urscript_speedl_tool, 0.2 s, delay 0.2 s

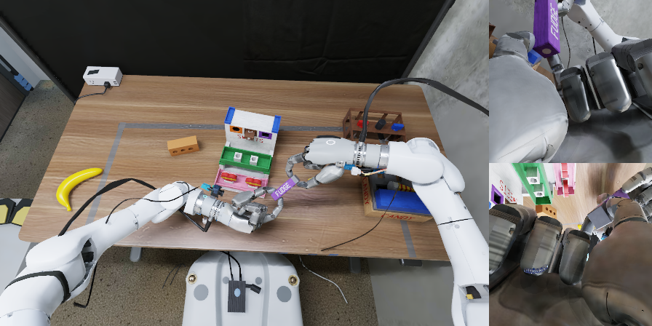R 138 629 280, -41 89 -18, 64 15 -75, 21, tips -60 -149 228, -58 -178 229, -28 -145 132, -7 -147 129, 13 -153 122. L 93 677 255, 75 -43 50, 55 -2 -84, 19, tips -64 153 216, -66 182 218, -33 152 123, -12 153 120, 8 159 113. Camera 848, 0 89 46, 100 0 0

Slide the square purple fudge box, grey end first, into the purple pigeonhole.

speedl(in_tool([-0.003, 0.001, -0.048, 0.01, 0.01, 0.00]), a=5) # right
rq_move(156) # right
set_thumb([0.000, 0.000, 0.000]) # right
set_index([-0.002, -0.005, 0.001]) # right
set_middle([0.000, 0.000, 0.000]) # right
set_ring([0.000, 0.000, 0.000]) # right
set_little([0.000, 0.000, 0.000]) # right
speedl(in_tool([0.004, 0.003, 0.004, 0.00, 0.00, 0.00]), a=5) # left
rq_move(242) # left
set_thumb([0.000, 0.000, 0.000]) # left
set_index([0.000, 0.000, 0.000]) # left
set_middle([0.000, 0.000, 0.000]) # left
set_ring([0.000, 0.000, 0.000]) # left
set_little([0.000, 0.000, 0.000]) # left
